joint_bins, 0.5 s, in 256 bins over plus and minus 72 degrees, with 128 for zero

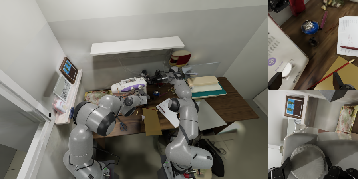R joints -17 75 12 -43 69 74 -40, 721 -167 228, -17 99 0, 20 3 -98, 62. L joints -39 23 3 -129 17 194 -2, 543 -131 161, 50 -43 -75, -76 -63 -15, 88. Camera -127 -2 1159, 63 -3 -77, -8 -100 -3

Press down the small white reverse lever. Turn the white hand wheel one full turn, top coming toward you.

127 128 132 128 124 129 39 149 128 128 128 128 129 128 127 255
